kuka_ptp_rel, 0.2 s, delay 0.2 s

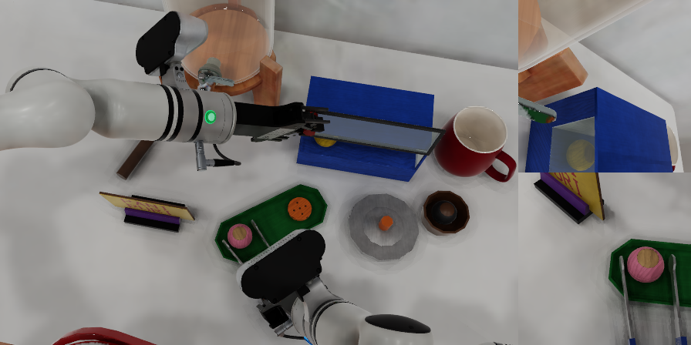R joints 33 103 -158 -106 -163 -66 231, 247 -45 23, 30 26 -92, 67 -74 1, 45. L joints -53 -90 142 73 77 21 -211, 433 -51 169, 33 -74 -58, -4 -63 78, 15. Camera 115 -27 754, 39 5 -92, 12 -99 0

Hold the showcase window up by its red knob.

R: PTP_REL {A1 1.27, A2 -1.93, A3 2.02, A4 -5.76, A5 2.23, A6 -4.65, A7 0.54}
R: GRIP(43.0)
L: GRIP(6.8)
